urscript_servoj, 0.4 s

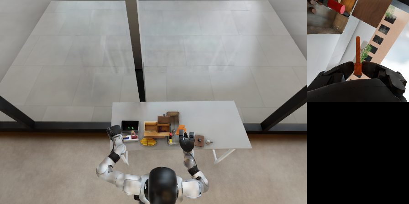R joints -9 -31 32 -10 -76 37 -50, 335 -135 198, 96 5 -26, 21 46 86, 10, tips -18 91 121, -16 109 113, -53 60 56. L joints -28 68 -37 -17 27 64 -24, 316 287 118, 5 7 -100, 97 24 7, 13, tips 1 72 126, 0 91 128, 42 40 59. Camera -97 22 1204, 53 4 -85, 5 -100 -1
servoj([-0.1508, -0.5393, 0.5577, -0.1800, -1.3302, 0.6501, -0.8657]) # right
rq_move(227) # right
set_thumb([-0.018, 0.091, 0.121]) # right
set_index([-0.016, 0.109, 0.113]) # right
set_middle([-0.053, 0.060, 0.056]) # right
servoj([-0.4881, 1.1866, -0.6423, -0.2997, 0.4775, 1.1124, -0.4236]) # left
rq_move(221) # left
set_thumb([0.001, 0.072, 0.126]) # left
set_index([0.000, 0.091, 0.128]) # left
set_middle([0.042, 0.040, 0.059]) # left

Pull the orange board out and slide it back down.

rq_move(255) # right
servoj([-0.5362, 1.1452, -0.7640, -0.2890, 0.5646, 1.1847, -0.4369]) # left
rq_move(255) # left
set_thumb([0.001, 0.073, 0.125]) # left
set_index([0.000, 0.092, 0.129]) # left
set_middle([0.042, 0.040, 0.058]) # left
